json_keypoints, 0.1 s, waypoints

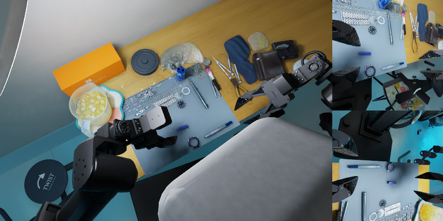R 253 -238 101, -11 63 -77, 98 17 0, 46. L 283 -4 99, 0 -64 -77, -100 0 0, 46. Camera 159 60 808, 26 -9 -96, -33 -94 0
{"right": {"points": [266.2, -313.7, 193.0, 220.9, -243.9, 100.6, 285.4, -232.6, 100.7]}, "left": {"points": [283.6, 72.9, 190.9, 250.5, -3.8, 98.7, 316.2, -4.0, 98.6]}}

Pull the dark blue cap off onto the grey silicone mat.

{"done": true}
